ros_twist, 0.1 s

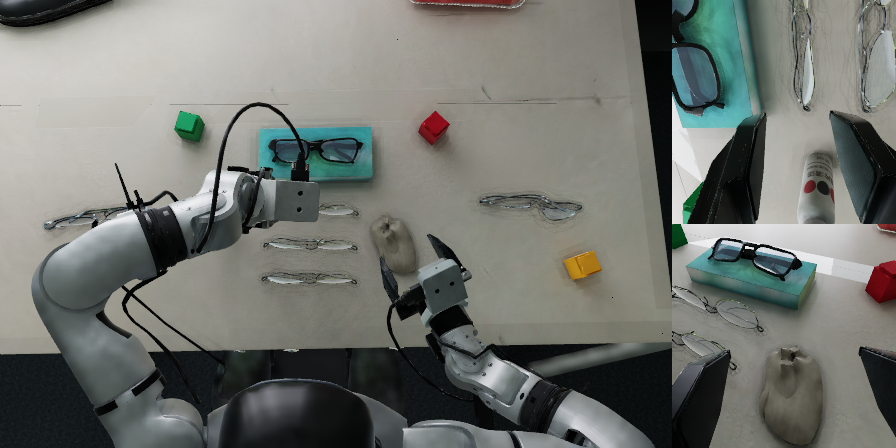R 235 -127 91, 83 42 -37, 46 -89 0, 71. L 301 63 89, 20 -23 -95, -98 3 -21, 36. Camera 128 -21 861, 18 -1 -98, 3 -100 1

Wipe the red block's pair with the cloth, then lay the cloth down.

finished: true
